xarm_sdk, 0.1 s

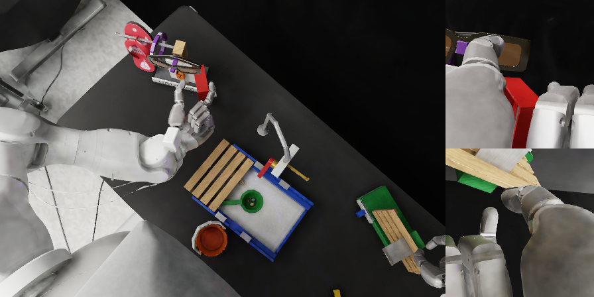R 535 -359 196, 10 26 -96, -94 34 0, 15, tips -39 -87 192, -35 -106 191, -19 -80 96, 0 -82 92, 20 -87 81. L 465 304 195, 73 47 50, 68 -56 -47, 68, tips -52 63 200, -51 141 200, -17 78 100, 1 80 93, 21 83 84. Camera 261 25 998, 15 14 -98, 68 -73 0
right.set_servo_cartesian([534.6, -359.5, 196.0, -179.9, 16.0, -110.0])
right.set_gripper_position(131)
right.move_thumb(-39.2, -87.1, 192.3)
right.move_index(-35.5, -105.9, 191.2)
right.move_middle(-19.2, -79.7, 96.3)
right.move_ring(0.2, -82.2, 92.4)
right.move_little(20.1, -87.4, 80.9)
left.set_servo_cartesian([465.4, 304.4, 195.2, -43.1, -46.6, -95.1])
left.set_gripper_position(601)
left.move_thumb(-51.8, 63.0, 200.0)
left.move_index(-50.7, 141.4, 199.9)
left.move_middle(-16.7, 78.4, 100.4)
left.move_ring(1.1, 79.8, 92.8)
left.move_little(20.8, 82.6, 84.4)

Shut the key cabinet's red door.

right.set_servo_cartesian([534.6, -359.4, 196.0, -179.9, 16.0, -110.0])
right.set_gripper_position(154)
right.move_thumb(-39.0, -87.7, 192.0)
right.move_index(-35.5, -105.9, 191.1)
right.move_little(20.0, -87.5, 80.8)
left.set_servo_cartesian([464.3, 303.8, 183.4, -43.3, -46.6, -94.9])
left.set_gripper_position(625)
left.move_thumb(-51.6, 63.4, 200.0)
left.move_index(-50.4, 140.8, 200.0)
left.move_ring(1.2, 79.7, 92.9)
